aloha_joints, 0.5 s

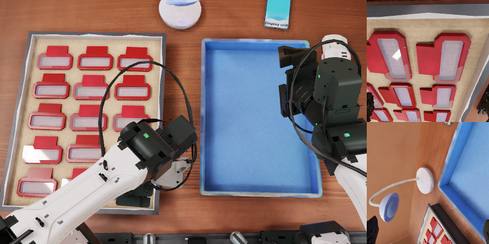R joints 8 66 47 -15 -7 84, 355 -184 222, 80 22 -56, -53 -18 -83, 90. L joints -48 82 58 -76 -15 46, 160 140 125, 6 29 -95, -100 9 -3, 91. Camera 35 22 888, 30 0 -95, -1 -100 -1
[-0.835, 1.426, 1.008, -1.329, -0.253, 0.808, 1.00, 0.143, 1.153, 0.820, -0.262, -0.117, 1.465, 0.99]

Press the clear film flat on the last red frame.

[-0.821, 1.402, 1.039, -1.341, -0.251, 0.837, 1.00, 0.143, 1.153, 0.820, -0.262, -0.117, 1.465, 1.00]
